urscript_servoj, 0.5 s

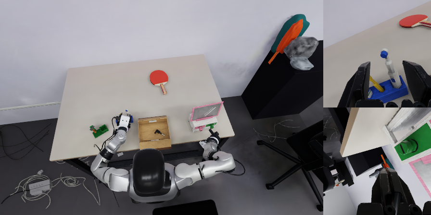R joints -68 -97 125 -23 -30 54 15, 275 -389 87, 71 -50 -50, 70 57 44, 0. L joints -32 50 -26 -15 -49 37 30, 396 158 152, 98 -6 -19, -12 -94 -32, 43. Camera -134 -40 1051, 54 -2 -84, -5 -100 -1
servoj([-1.1875, -1.6983, 2.1761, -0.3980, -0.5251, 0.9403, 0.2562]) # right
rq_move(255) # right
servoj([-0.5510, 0.8665, -0.4623, -0.2632, -0.8573, 0.6488, 0.5272]) # left
rq_move(126) # left

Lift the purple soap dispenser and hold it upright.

servoj([-0.6005, 0.9092, -0.6738, -0.2818, -0.4894, 0.5701, 0.5874]) # left
rq_move(124) # left
